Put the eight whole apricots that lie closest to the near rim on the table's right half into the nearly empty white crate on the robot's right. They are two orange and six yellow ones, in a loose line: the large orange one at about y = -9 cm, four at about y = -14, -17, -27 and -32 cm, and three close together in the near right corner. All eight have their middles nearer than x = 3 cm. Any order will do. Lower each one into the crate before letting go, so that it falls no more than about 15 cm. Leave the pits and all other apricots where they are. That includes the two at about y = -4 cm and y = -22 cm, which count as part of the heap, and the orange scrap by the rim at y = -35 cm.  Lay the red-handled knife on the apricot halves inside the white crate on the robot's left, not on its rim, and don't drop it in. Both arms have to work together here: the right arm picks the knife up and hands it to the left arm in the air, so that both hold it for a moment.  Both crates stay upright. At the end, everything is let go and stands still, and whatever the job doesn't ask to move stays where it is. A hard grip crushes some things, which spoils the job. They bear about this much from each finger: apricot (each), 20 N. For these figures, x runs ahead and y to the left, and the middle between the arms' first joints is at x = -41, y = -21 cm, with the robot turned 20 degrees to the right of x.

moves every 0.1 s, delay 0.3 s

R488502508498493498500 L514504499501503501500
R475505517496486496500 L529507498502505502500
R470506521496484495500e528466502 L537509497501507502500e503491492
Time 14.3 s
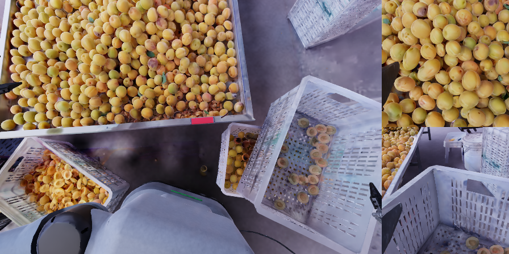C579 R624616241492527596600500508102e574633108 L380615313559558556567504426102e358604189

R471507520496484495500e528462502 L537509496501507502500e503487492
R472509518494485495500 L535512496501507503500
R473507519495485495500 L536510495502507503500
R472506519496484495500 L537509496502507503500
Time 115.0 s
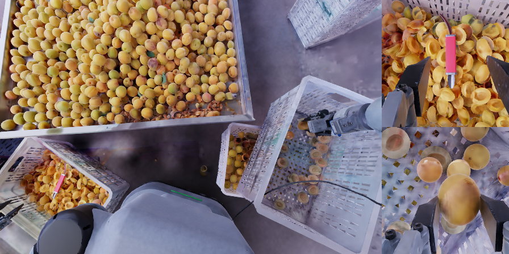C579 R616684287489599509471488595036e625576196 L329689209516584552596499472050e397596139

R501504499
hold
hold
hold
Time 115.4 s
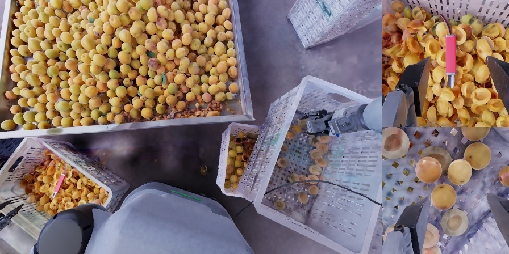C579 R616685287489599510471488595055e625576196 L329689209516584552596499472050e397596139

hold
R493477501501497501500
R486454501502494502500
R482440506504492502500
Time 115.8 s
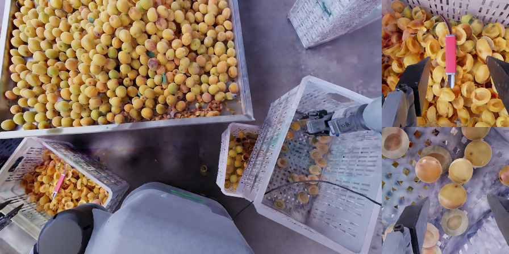C579 R616685287489599510471488595055e625575195 L329689209516584552596499472050e397596139

R482441505504492502500
R480443504504492502500
R478444504504492501500
R471448504504492501500
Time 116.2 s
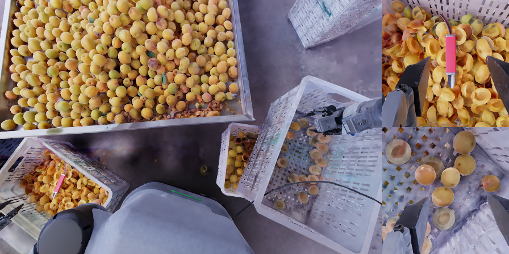C579 R610665287485598511462484591055e624572191 L329689209516584552596499472050e397596139

R464451505504492501500
R465464504503493501500e488474502
R468476504502494501500e486474504
R470486501501495500500
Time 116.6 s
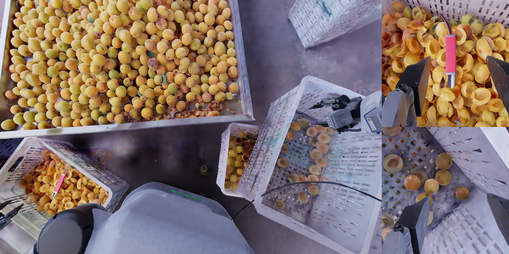C579 R598644288482597514453479586055e621566189 L329689209516584552596499472050e397596139

R466490502502495500500
R463494502502494501500
R463497502501494501500e489484508
R464502502501495501500e488483509
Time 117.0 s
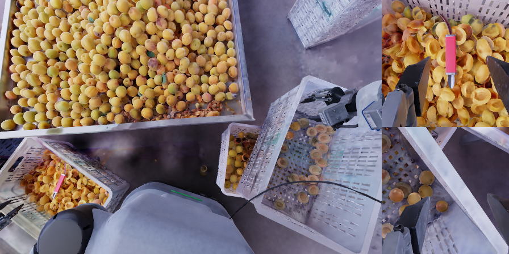C579 R585636290479597515448476582055e617558191 L329689209516584552596499472050e397596139

R465504501501495500500
R466507500501495500500
R464508501502495501500
R464509501501495501500
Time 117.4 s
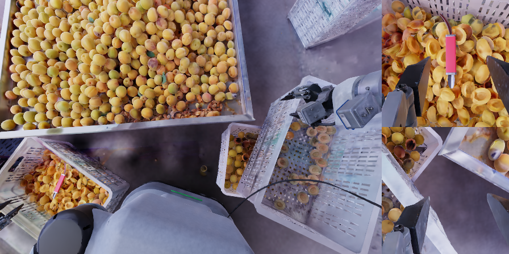C579 R570636292477596516442473577055e614553194 L329689209516584552596499472050e397596139

R464509500501494501500
R464508501501494501500
R465509501501495501500
R464508501501495501500
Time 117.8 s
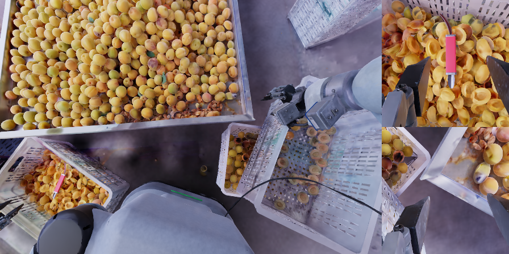C579 R556639293474595517438470572055e611551200 L329689209516584552596499472050e397596139

R465509500501495500500
R465508501502495500500e493500519
R464508500501494501500e494502520
R463508500501494502500
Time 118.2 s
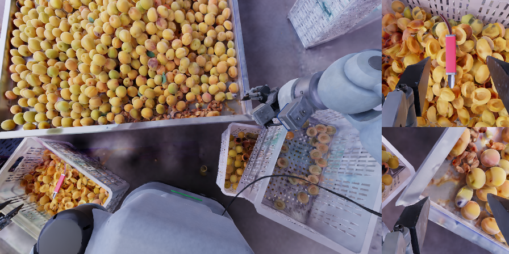C579 R542643295472594517434468567055e608549207 L329689209516584552596499472050e397596139

R464509501501495501500
R465509501501495501500
R464508501501495501500
R465508501502495501500
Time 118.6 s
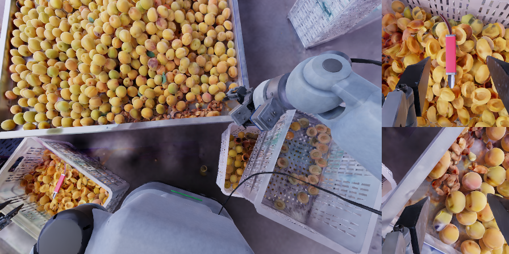C579 R527646296469593517430465562055e603548215 L329689209516584552596499472050e397596139

R465508501502495501500
R465509500501495501500
R464508501501495501500e485505524
R465507503501495501500e485507524
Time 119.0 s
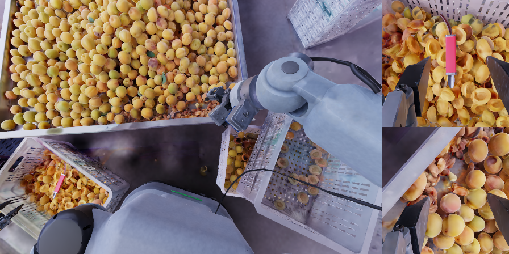C579 R513649297466592518426462556055e597548224 L329689209516584552596499472050e397596139

R464507503502495501500
R465508503502495501500
R465508502501495501500
R466510504502495501500
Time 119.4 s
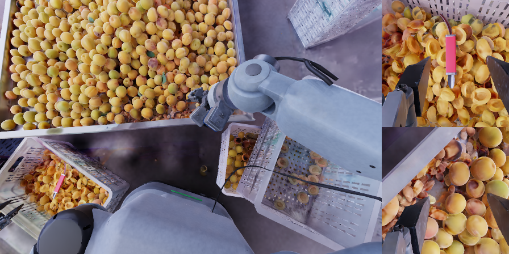C579 R498653299464592517423460550055e591549233 L329689209516584552596499472050e397596139

R466511504502495501500e484514524
R470515502501496501500e488519524
R474515502501496502500
R481512502501497501500
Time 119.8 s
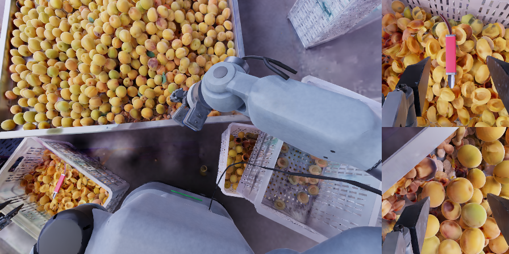C579 R485657300462591517420458543055e583551242 L329689209516584552596499472050e397596139

R487511502
R489511502501498501500e500518512
R492511501e504521512
R495506499
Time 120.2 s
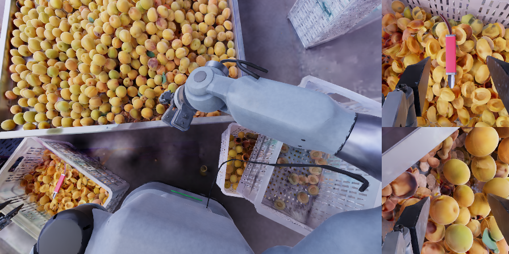C579 R477663301460590517419457539055e580557249 L329689209516584552596499472050e397596139

R496504501500499500500
R497505501
R497506500e505515506
R498506500500499500500e507517506
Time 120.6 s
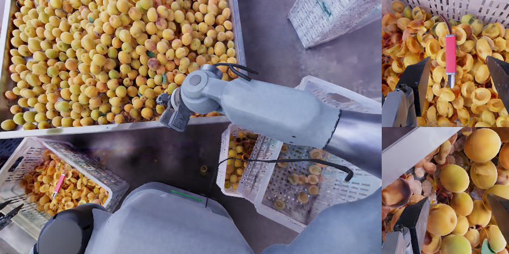C579 R475666301459590517418456537055e580563252 L329689209516584552596499472050e397596139

R497504500
R498504501
R498504501501499501500
R498503501e505512503
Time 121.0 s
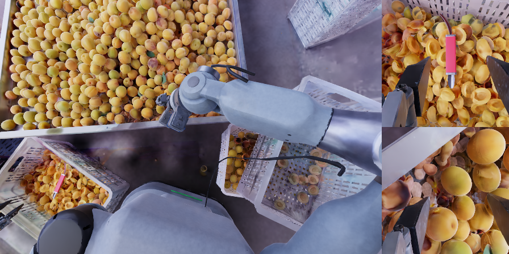C579 R474669301459590516418456536055e581567254 L329689209516584552596499472050e397596139

R500502499e504510503
hold
hold
hold
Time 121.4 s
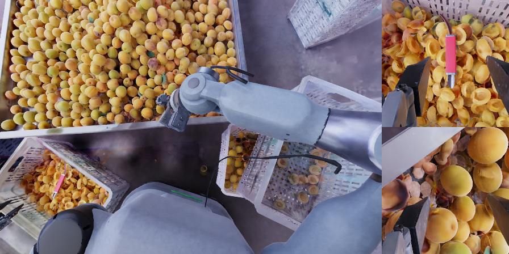C579 R473670302459590516418455535055e581569255 L329689209516584552596499472050e397596139

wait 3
R494511502
R488522504
R488526503
R491522504e493525512
R493517505e497525510
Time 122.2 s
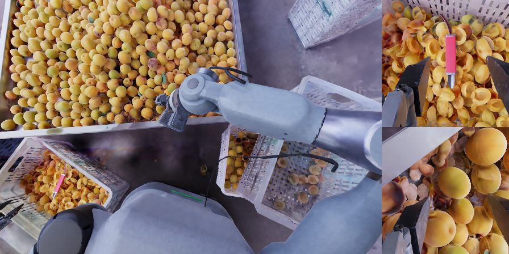C579 R471674302458589516418455535055e580572257 L329689209516584552596499472050e397596139

R493514502
R496507502499500500495
R499502501499500499495
R500501501500500499492
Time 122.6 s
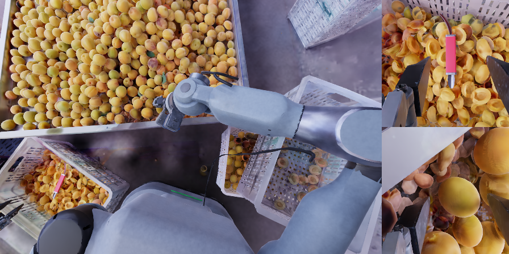C579 R468681303458589516418455535055e578579260 L329689209516584552596499472050e397596139

R499500501500500500492e501504501
R500500501500500500492e501504501
R500500501500501500492
R501500501500500500492
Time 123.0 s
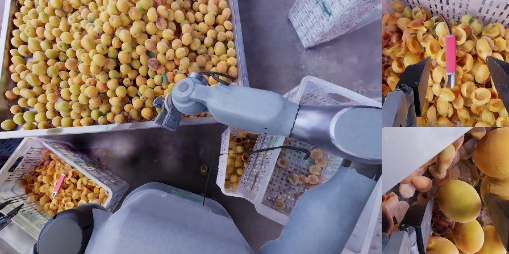C579 R467682303459590515417456535046e577580261 L329689209516584552596499472050e397596139

R500500500500500500492
R500500501500500500492
R500500500500500500492
R500500500500500500495
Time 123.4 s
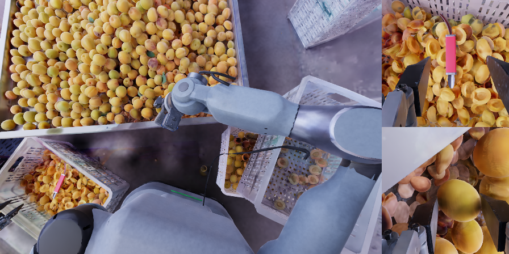C579 R467682304459590516418456536038e577581261 L329689209516584552596499472050e397596139

R500500500500500500506
R500491500
R500482500
R502467501
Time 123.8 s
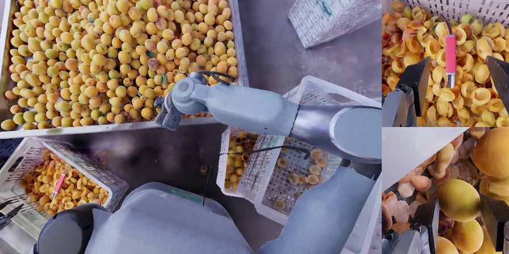C579 R467682304459590516418456535037e577580261 L329689209516584552596499472050e397596139

R504458499e512489491
R507451500e516489489
R508451498
R505470499
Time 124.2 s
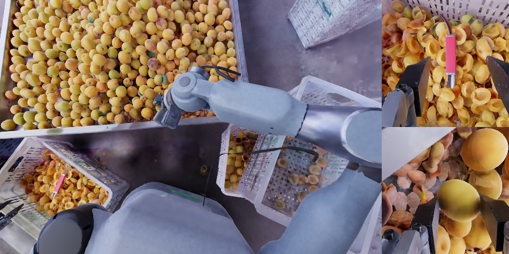C579 R469670304459590515417457536037e580576259 L329689209516584552596499472050e397596139

R501490500
R500501497
R500501498
R500501498
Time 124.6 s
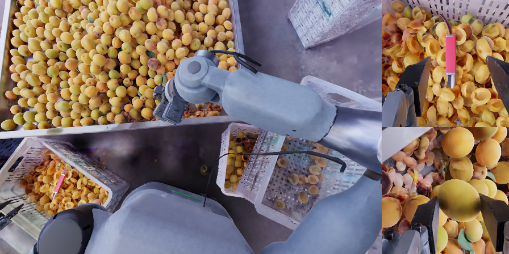C579 R471658304459590516418456536037e583573255 L329689209516584552596499472050e397596139

hold
hold
hold
hold
hold
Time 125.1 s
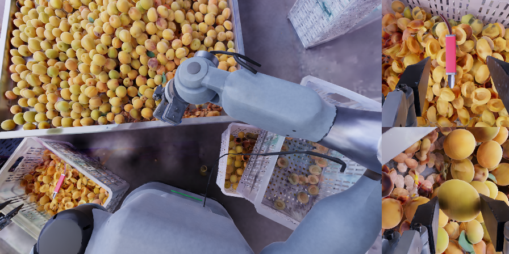C579 R471658303459590516418456536037e585572254 L329689209516584552596499472050e397596139

R514496499500502499500
R528492497499503499500
R535490498499504499500
R534491497499503498500
R534491496499503498500
R534491496499504499500
R534491496498504499500
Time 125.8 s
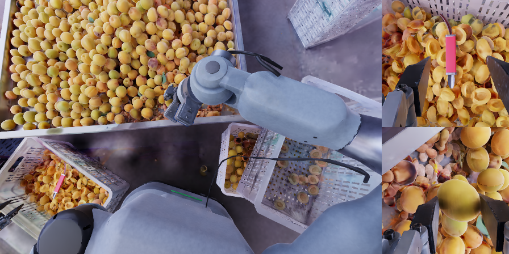C579 R484655302461591516418458540037e592571248 L329689209516584552596499472050e397596139

R533491496498503498500
R534491498499503498500
R534491497499504499500
R534491497499504499500
